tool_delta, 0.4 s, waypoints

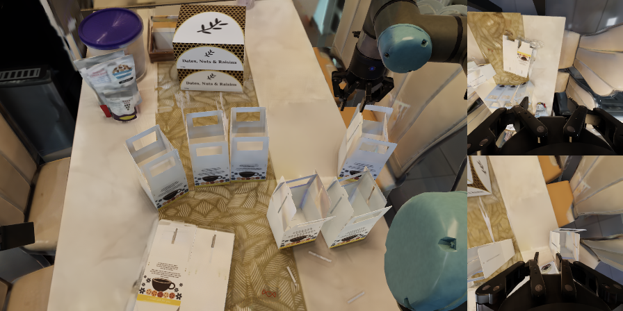R 291 643 614, 0 100 -1, 99 0 -17, 42. L -327 466 198, -6 88 48, -99 1 -15, 88. Camera 902, 0 81 59, 100 0 0

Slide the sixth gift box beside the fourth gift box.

R508541507500501502501
